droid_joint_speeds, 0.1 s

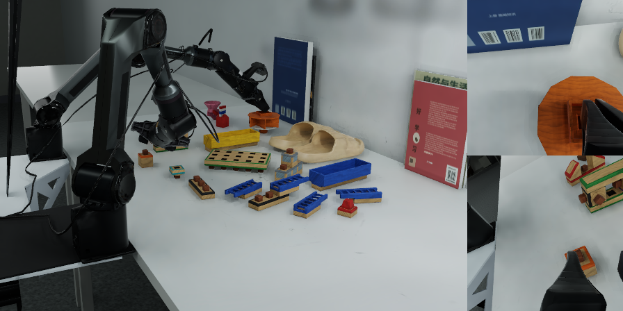R joints 38 107 -41 -62 -50 51, 218 60 80, 8 90 -44, 90 -25 -35, 40. L joints -2 140 -125 -9 33 11, 654 256 83, 71 -11 -69, -15 -99 0, 4. Camera -200 -1169 451, 44 84 -30, 89 -46 1

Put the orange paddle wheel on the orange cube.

[-0.12, -0.04, 0.07, 0.11, -0.14, 0.52, 0.60, 0.00, 0.00, 0.00, 0.00, 0.00, 0.00, 1.00]
